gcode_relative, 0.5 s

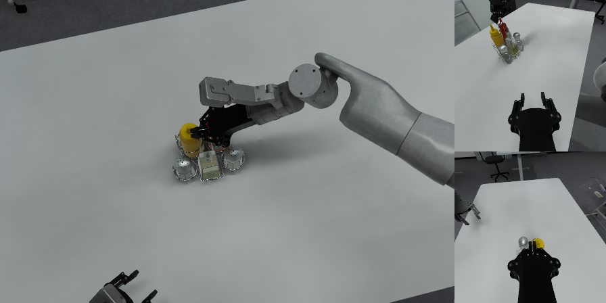R 474 9 171, 8 82 -57, 100 -9 0, 3. L 215 187 102, 42 -67 -62, -85 -53 0, 46. Camera 172 23 1030, 28 -7 -96, -24 -97 0

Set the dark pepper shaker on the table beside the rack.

T1 G91 G1 X-19.8 Y7.8 Z23.3 A0.0 B0.0 C0.1 S0.0
T2 G91 G1 X0.0 Y0.0 Z0.0 A0.0 B0.0 C0.0 S46.3
